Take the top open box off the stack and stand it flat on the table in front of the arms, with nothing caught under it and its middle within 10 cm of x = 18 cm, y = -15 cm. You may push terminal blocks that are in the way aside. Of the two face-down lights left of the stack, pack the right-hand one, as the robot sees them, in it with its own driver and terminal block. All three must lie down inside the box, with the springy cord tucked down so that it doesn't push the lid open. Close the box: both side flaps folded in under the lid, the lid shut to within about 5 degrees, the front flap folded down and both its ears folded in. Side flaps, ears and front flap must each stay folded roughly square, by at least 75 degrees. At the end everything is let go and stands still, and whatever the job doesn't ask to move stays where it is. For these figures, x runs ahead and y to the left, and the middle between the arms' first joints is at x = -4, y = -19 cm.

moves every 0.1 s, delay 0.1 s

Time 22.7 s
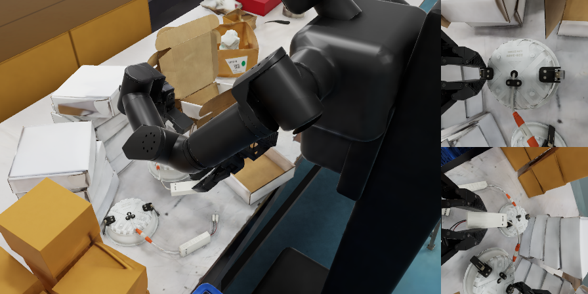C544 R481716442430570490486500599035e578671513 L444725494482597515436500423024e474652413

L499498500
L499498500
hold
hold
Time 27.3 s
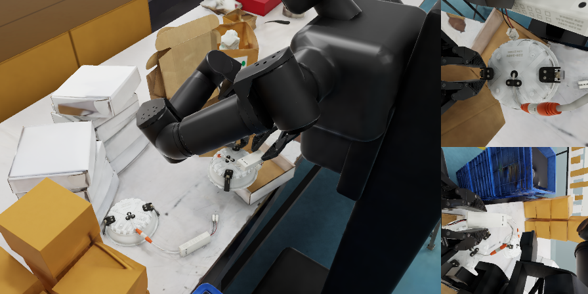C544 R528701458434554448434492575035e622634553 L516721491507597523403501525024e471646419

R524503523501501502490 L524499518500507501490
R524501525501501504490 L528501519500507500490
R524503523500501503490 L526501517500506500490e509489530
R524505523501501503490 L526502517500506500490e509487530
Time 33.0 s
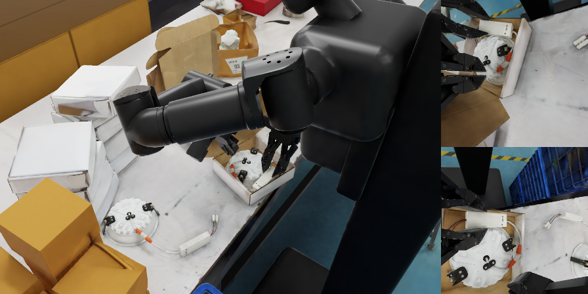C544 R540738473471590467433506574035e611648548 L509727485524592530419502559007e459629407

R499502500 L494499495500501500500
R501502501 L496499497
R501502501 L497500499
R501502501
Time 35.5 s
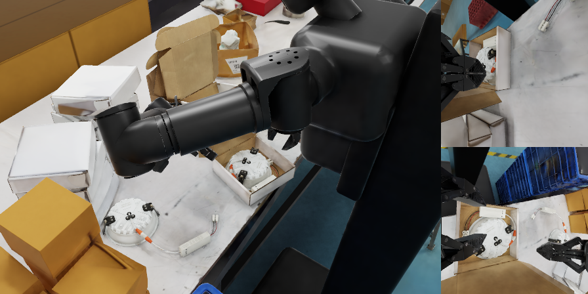C544 R545718485455580461437502577058e633621553 L495721475545582535440500580000e458619383

R503495502 L500498500
R504496502499500501500 L500498500
R502495502 L500498500
R503497503499501501500 L500498500
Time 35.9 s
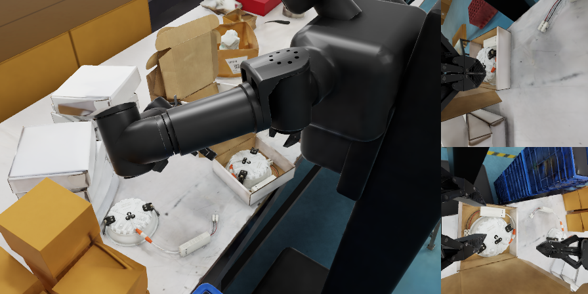C544 R546716487453579460437502578058e635618553 L495720475545582535440500580000e458618382

R502497502 L500498500
R503499502
hold
hold
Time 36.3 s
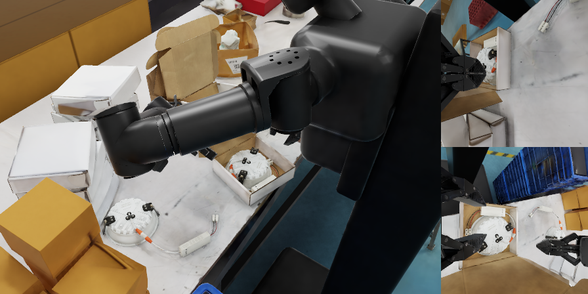C544 R547715488452578460438501578058e637616553 L495720474545582535440500580000e458618382

hold
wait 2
R502502514499500501486 L496500500
R503504529498500502486 L491501499
R505509537500501501489 L488501500
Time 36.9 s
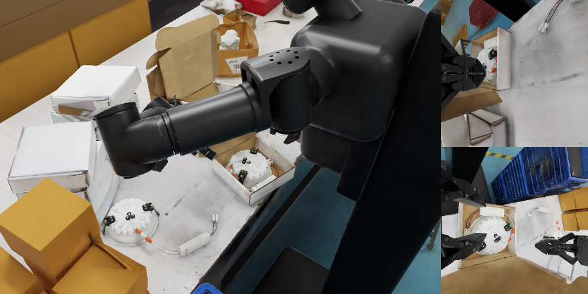C544 R547715490451576458437502578051e638614553 L494720474546582535440500580000e458618382

R504508537501501502482 L488502499
R503507538500501502484 L488502500
R504508536500501501488 L488502499
R503507537500501502481 L488502499
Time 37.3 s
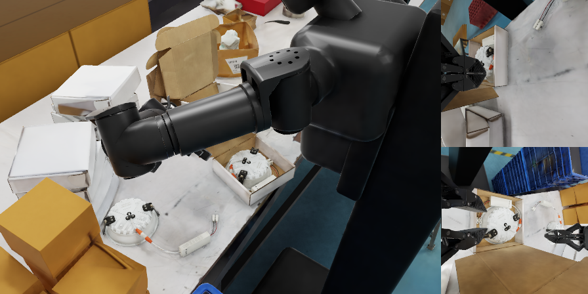C544 R548717503449574457438502578032e640609552 L490720474546582535440500580000e458618381

R503506539500501502484 L488502499500499500500
R503507537500501502489 L488502500
R502506536500501502482 L489502500
R503506538500501502484 L488502499
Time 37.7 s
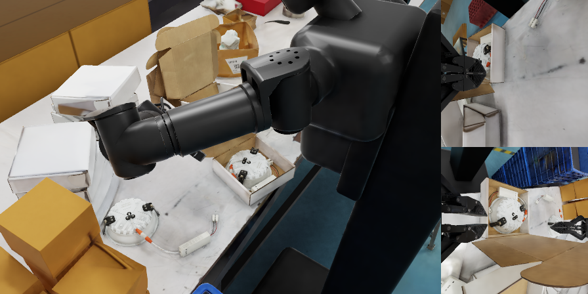C544 R549719517446572456438501578013e640608552 L486720474545582535439500579000e458618381

R502506536500501502491 L489502499
R495504529 L485502510
R489502522 L481501520
R484500520 L480501526
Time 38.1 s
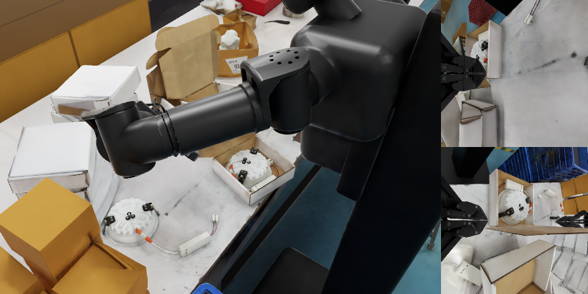C544 R549721529445571456438501579000e639610552 L480721476545582535439500579000e458618383

R485501521 L480502526
R476501511 L495502530
R467501500 L511502533
R472499494 L515502524
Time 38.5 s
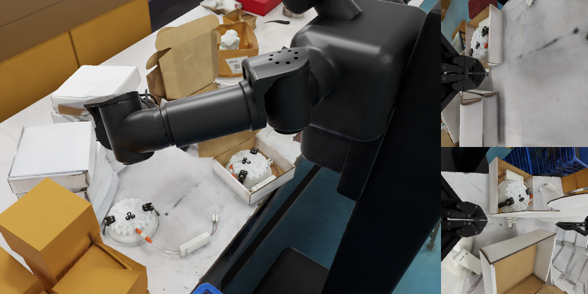C544 R542722534445571457439501579000e637614553 L475721487545582535438500579000e456620392

R492499488 L517502499
R509501483 L520503479
R516503477 L526503470e503502471
R516503476 L527503471e504503472
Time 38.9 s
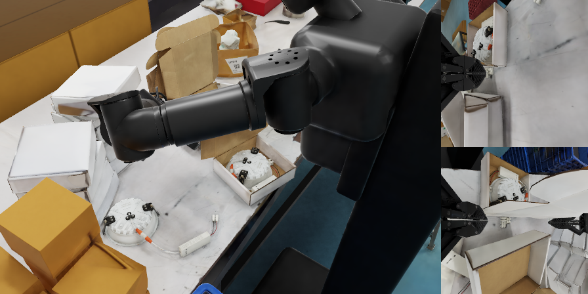C544 R539721529444570457439499579000e636615554 L482722486545582535439499579000e457620393

R510503471 L530503480
R505503468 L532503487
R495503468 L533504498
R487504471 L532505505
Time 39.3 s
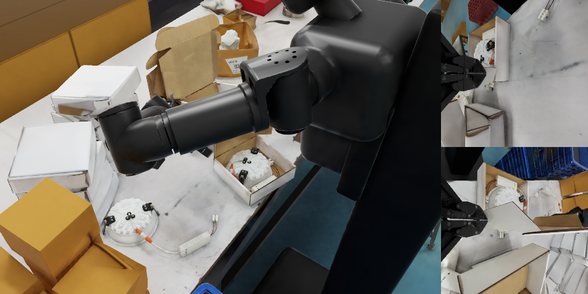C544 R542722518444571457439500579000e637614553 L493722480544582536438499579000e458621386

R493507477 L525509500
R504511483 L519512492
R509516483 L516516487
R509518483 L517518487
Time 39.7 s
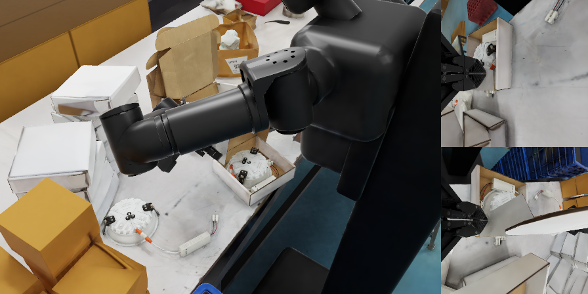C544 R541726511444571457439499579000e635618553 L500726479544583535438499579000e458624388

R507519486e501517495 L515521489
R505520487e500519494 L514522491
R513500490 L509502484
R521480493 L505481476
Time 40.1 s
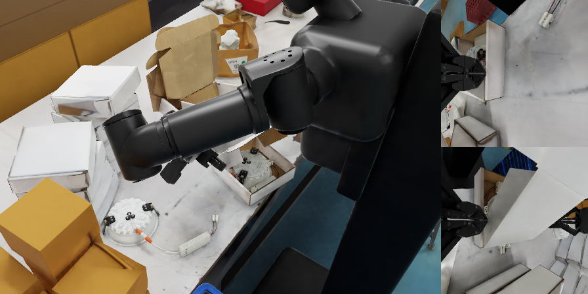C544 R545733507444571457439500579000e636622552 L503733474544582535438499579000e459626386

R518459499 L498459482
R513450502 L492448490
R500445503 L495443504
R492447503 L496445510
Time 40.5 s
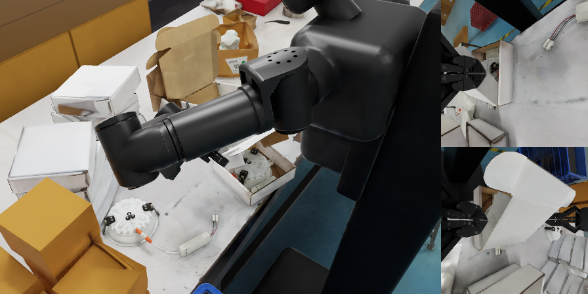C544 R551717506444570456439501579000e641608551 L504717467546582534439502579000e460619376

R492468502 L498466509e500491494
R496489502 L497487506e501499496
hold
L502501499
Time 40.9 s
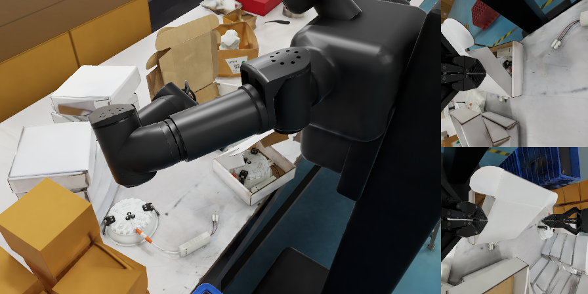C544 R549706506444570456438500579000e642599550 L503706470545582535439500579000e460615374

hold
hold
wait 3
R491497489 L512497506
R482494477 L525494513
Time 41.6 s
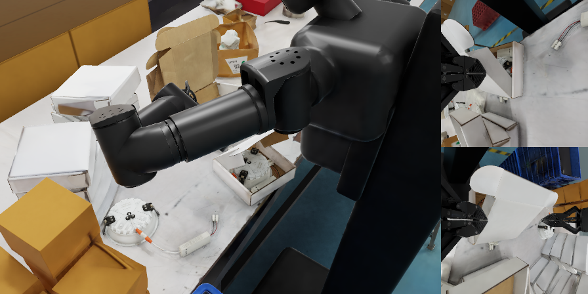C544 R549706506444571457439500579000e642599550 L504706470545582535438500579000e459615375

R476490470 L533491516
R491501472 L529503502
R506513474 L525515488
R517522472 L524522478
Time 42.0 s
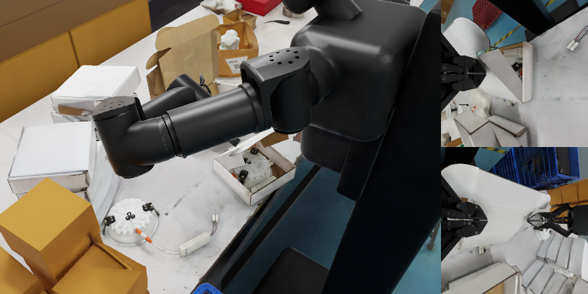C544 R543706496443570457439499579000e641606552 L514706473544582536439499579000e458617380

R518523472 L523522476
R517528476 L519527478
R516532481 L516531481
R515534482 L515534482
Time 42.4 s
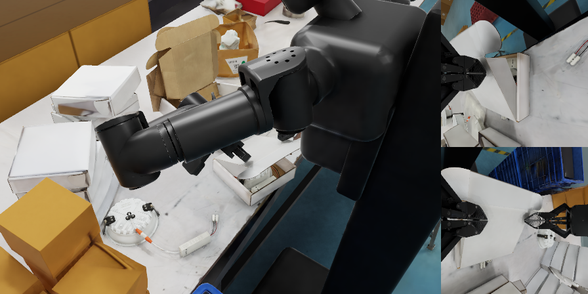C544 R549715487444570457438499579000e640613551 L521715466545582536439498579000e460622378

R510522488 L510522488
R508523490 L509523489
R506530492 L507530492
R507526492 L508526491
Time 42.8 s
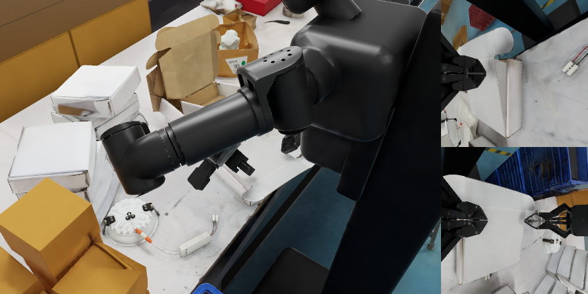C544 R552726483444570457439499579000e639621550 L524726462545582536439499579000e461626377

R506521494 L507521493
R504521496 L504521497e505513501
R511515497 L501515490e505507493
R517505499 L499505484
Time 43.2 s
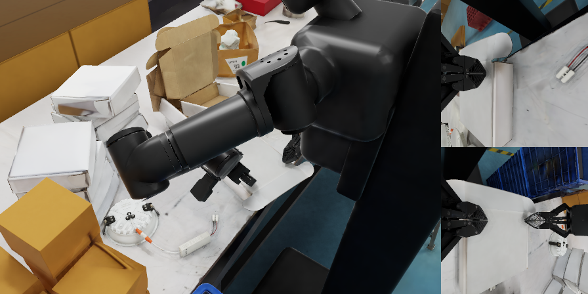C544 R553734481444570456439500579000e638627549 L526734459545582536439499579000e463630377

R530501501 L493499473
R537499502 L489497466
R536498501 L489496469
R532509502 L489506473
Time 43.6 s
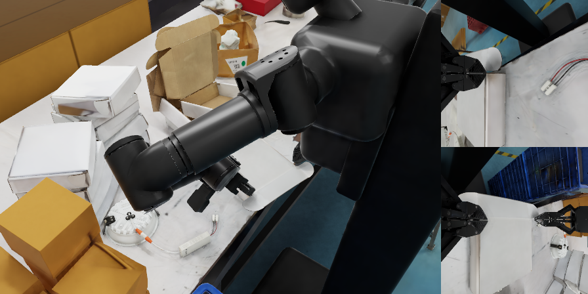C544 R563733482443570457439499579000e640623549 L524734449546582535439500580000e465627368

R529518503 L488516476
R521525503 L490524482
R512525501 L495526490
R501523498 L503523499
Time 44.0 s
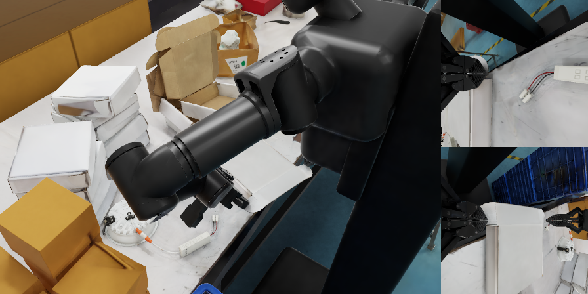C544 R572740484444570457439500579000e641624547 L519740442545582536439499579000e467626363

R497522494e501521490 L507522502
R489515488e501520490 L515514508
R486509485 L519508513e493511525
R488502488 L516502512e494506520
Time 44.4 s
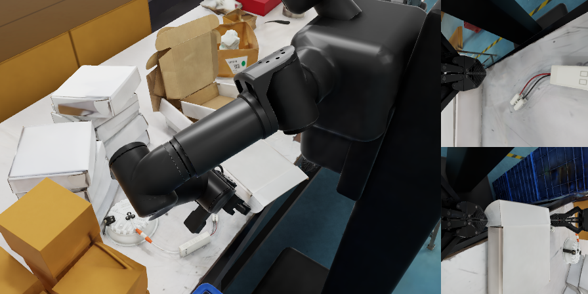C544 R570747481444571457439500579000e641631545 L522747443545582535438500579000e466630368

R493499493 L508500506
R502497502 L497497500
R506494506 L492494496
R505477509 L488477498
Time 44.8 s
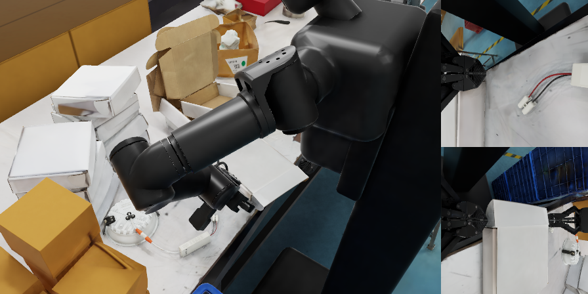C544 R568747480444571457439500579000e640631545 L524747445545582535439500579000e465631372

R501461509 L488461502
R491453505 L494452513
R484454502 L498452520
R488471499 L500470516
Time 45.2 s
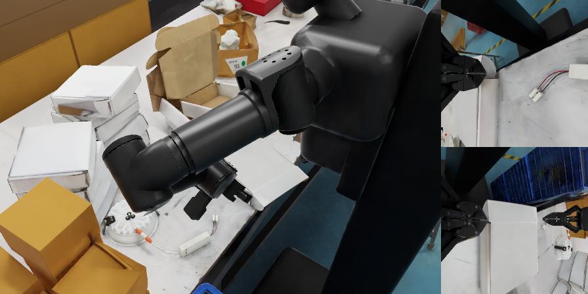C544 R567732483444571457439500579000e642621548 L522733446546582534439501579000e465624366

R495490499 L498489508
L498500501
hold
hold
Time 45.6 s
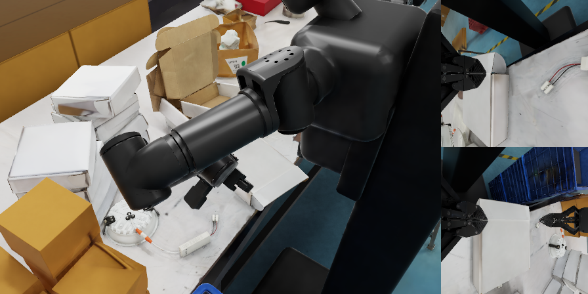C544 R565727483444571456439500579000e642617549 L522728449545582535439500579000e464622367

R500503488502505505500 L502504510
R500506477505511509500 L504509519
R506509466504512509500 L507511524
R507511466503512509500 L508512524
R503517472503512510500 L508512520
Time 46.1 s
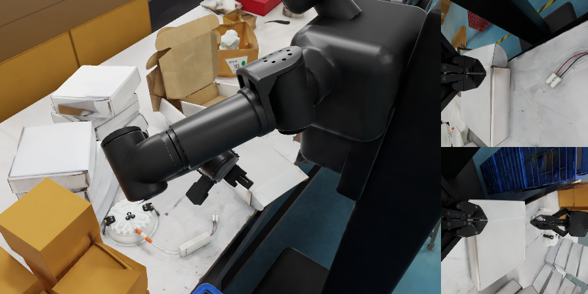C544 R563729476429565472452485586000e643627544 L523731456545582535438500579000e462626374

R500522477504512510500 L508512516
R498526485503509507500 L506509510
R497526489501506504500 L505506506
R498517497501503502500 L502503502
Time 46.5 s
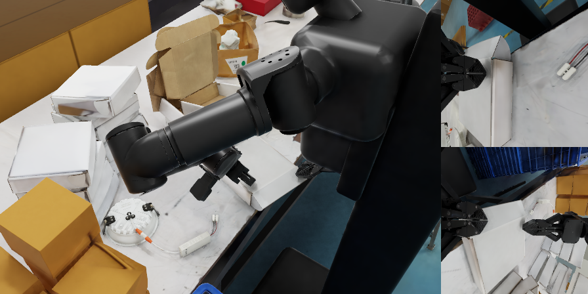C544 R562738469418556486468476592000e644642535 L525735461545582535439500579000e461630381

R496512501 L501503500
R495512505 L500502499
R494513507 L500502499
R496508505 L500502499
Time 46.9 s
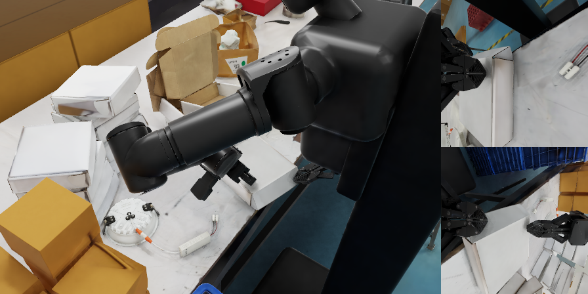C544 R561743470418555488470475592000e642647532 L526735462545582535439500579000e461630382

R496505505 L500502499
R495504505 L500502499
R495503506 L500502499
R496503505 L500502499
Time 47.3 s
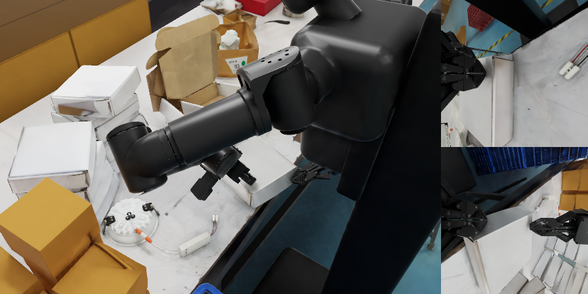C544 R559746471418555488470475592000e641648531 L526735462545582535439500579000e461630382

R496503505 L500502499
R496503505 L500502499
R496502505 L500502499
R496502504 L500502499
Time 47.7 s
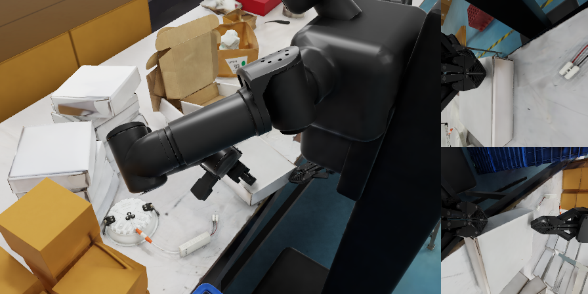C544 R558747473418555487469475592000e641649531 L526735462545582535439500579000e461630382

R497502504 L500502499
R498501503e503500497 L500502499
R498500503 L500502499
R499500502 L500502499
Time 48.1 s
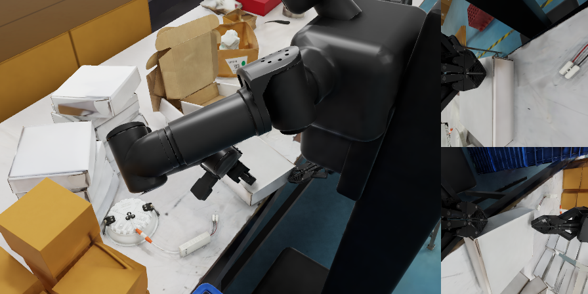C544 R558747473418555487469475592000e641649531 L526735462545582535439499579000e461630382

L500502499
L500502499
L500502498
L500502498
L500502498
R509481500499496497500 L495482494
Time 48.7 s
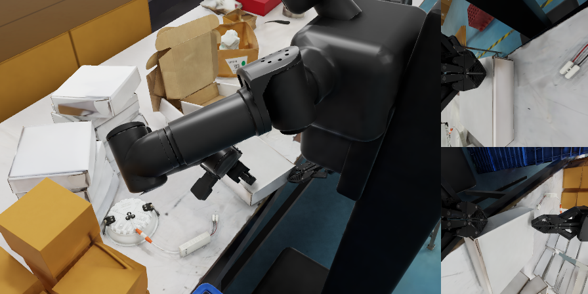C544 R557747474418555488470475592000e642647532 L526735462545582536439499579000e461630381

R519463500497492494500 L489462489
R525454500496491492500 L483450490
R526454499495491492500 L481449491
R515471498497495495500 L487468497
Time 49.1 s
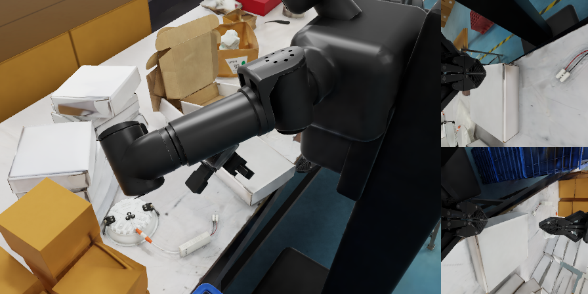C544 R564734474424561477459481589000e644635540 L522721457546582534439501580000e461622374

R506490499 L493488502
R502499497 L498499501
R503500498
R503500498
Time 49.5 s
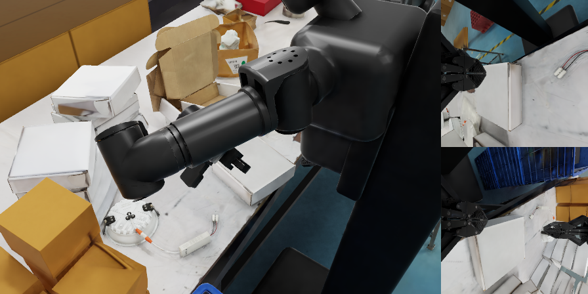C544 R566729474426562475456484588000e645628543 L520716457545582535439500579000e462618369

hold
hold
hold
hold
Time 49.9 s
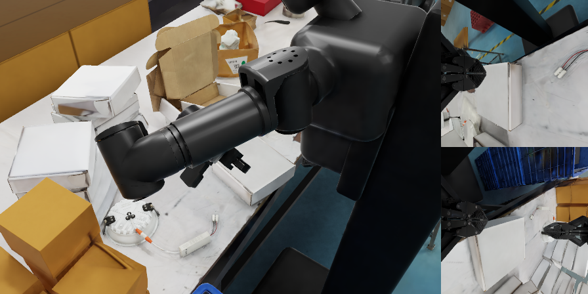C544 R567729474426563475456484588000e645627543 L520715457545582535439500579000e462618369

hold
hold
hold
hold
